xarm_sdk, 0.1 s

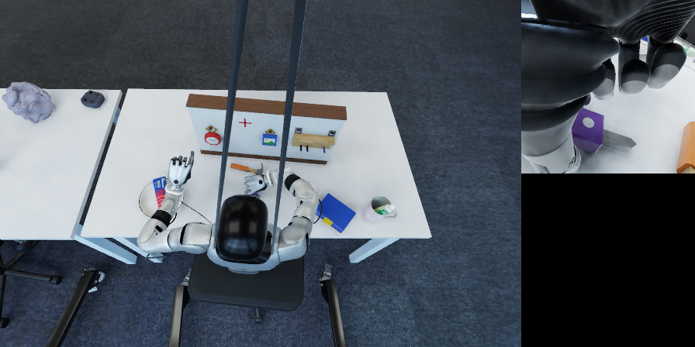R 300 8 13, 0 0 -100, -43 90 0, 45, tips -38 66 133, -36 125 131, -32 75 77, -47 78 73, -57 81 60. L 311 236 219, 93 -34 -17, 10 -22 97, 34, tips 13 74 132, 10 121 131, 14 81 76, 29 84 75, 42 84 66. Camera -196 -47 1057, 48 3 -88, 9 -100 2
right.set_servo_cartesian([300.1, 8.3, 13.4, 179.9, -0.1, -154.7])
right.set_gripper_position(460)
right.move_thumb(-37.7, 65.6, 132.5)
right.move_index(-36.3, 124.5, 130.5)
right.move_middle(-32.4, 75.1, 77.3)
right.move_ring(-47.2, 78.0, 73.1)
right.move_little(-57.0, 80.8, 60.0)
left.set_servo_cartesian([310.7, 236.4, 219.0, 100.0, -9.8, 68.3])
left.set_gripper_position(337)
left.move_thumb(12.5, 74.1, 132.4)
left.move_index(10.4, 120.9, 130.8)
left.move_middle(13.9, 81.5, 76.4)
left.move_ring(29.1, 83.9, 74.8)
left.move_little(42.4, 84.5, 66.2)

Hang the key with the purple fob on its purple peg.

right.set_servo_cartesian([298.9, 7.9, 10.9, 179.8, -0.2, -154.8])
right.set_gripper_position(498)
right.move_index(-36.4, 124.3, 130.5)
left.set_servo_cartesian([310.8, 236.6, 219.1, 100.0, -9.7, 68.3])
left.set_gripper_position(359)
left.move_thumb(12.7, 74.5, 132.3)
left.move_index(10.5, 120.5, 130.8)
